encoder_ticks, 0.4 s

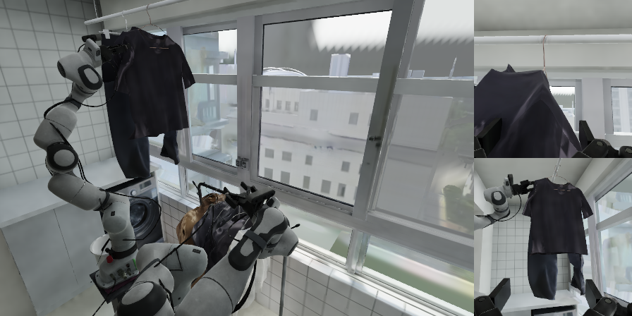R joints 36 -78 -72 -152 41 107 -97, 321 -233 1629, 16 94 30, 99 -15 -4, 88. L joints -27 -45 32 -84 6 155 18, 301 521 2209, 93 12 34, 13 -99 0, 88. Camera -344 -856 2104, 69 63 -36, 67 -74 0
2459,1161,1231,313,2513,3270,947,88,1740,1535,2413,1095,2117,3814,2253,88

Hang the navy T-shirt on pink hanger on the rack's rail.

2459,1161,1231,313,2513,3270,947,88,1678,1590,2458,1172,2106,3824,2267,88
